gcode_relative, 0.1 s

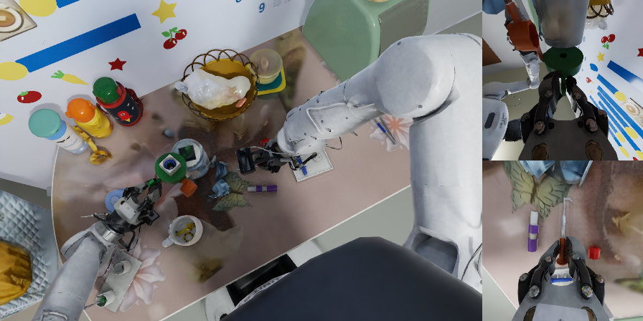R 361 -192 47, 11 37 -92, 94 -33 -3, 12. L 452 98 152, 25 -97 7, 97 25 1, 9. Camera 213 -20 914, 22 -14 -97, -54 -84 0

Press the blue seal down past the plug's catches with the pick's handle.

T1 G91 G1 X1.2 Y2.2 Z8.7 A1.4 B2.0 C-2.8 S0.0
T2 G91 G1 X0.0 Y0.0 Z0.0 A0.0 B0.0 C0.0 S0.0
